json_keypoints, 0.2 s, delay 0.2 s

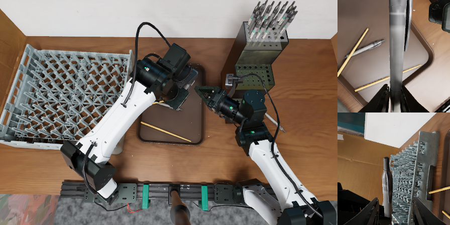R 329 -73 270, 59 79 -17, 13 -30 -94, 30. L 305 1 261, 18 -28 -94, -66 -75 9, 10. Camera 24 19 906, 34 1 -94, 2 -100 -1
{"right": {"points": [258.1, -167.3, 289.8, 325.6, -65.0, 293.5, 332.2, -80.0, 246.0]}, "left": {"points": [283.9, 34.4, 374.5, 295.4, -10.0, 262.7, 315.3, 12.4, 259.9]}}

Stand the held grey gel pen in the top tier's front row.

{"right": {"points": [259.5, -167.3, 293.4, 326.6, -64.8, 298.3, 333.9, -79.8, 250.4]}, "left": {"points": [283.8, 34.5, 374.5, 298.6, -6.2, 262.1, 311.8, 8.7, 260.3]}}
